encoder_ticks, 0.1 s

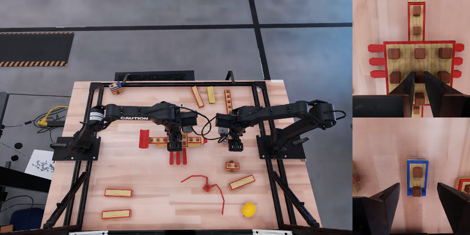R joints -10 80 45 -55 0 -7, 36 -257 60, 0 -1 -100, 100 -6 0, 49. L joints 3 123 112 -69 1 3, 21 9 125, 1 -17 -99, -100 -1 0, 14. Camera -301 15 1024, 42 0 -91, -1 -100 0
1938,2964,2563,1423,2047,1973,49,2084,3447,3322,1261,2058,2078,14

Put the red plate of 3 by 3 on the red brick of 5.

1938,2964,2563,1423,2047,1973,49,2086,3449,3319,1269,2057,2079,0
